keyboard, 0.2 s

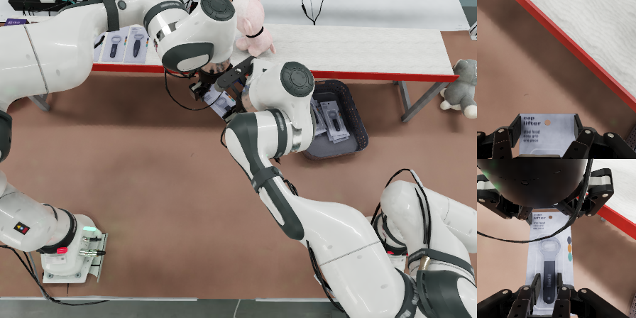R 1 739 469, -33 87 37, 74 0 67, 26. L -73 757 550, -12 98 15, 74 -1 67, 68. Camera 1075, 2 92 40, 100 -2 0

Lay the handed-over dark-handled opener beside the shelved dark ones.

R> z14 L> w1 x40
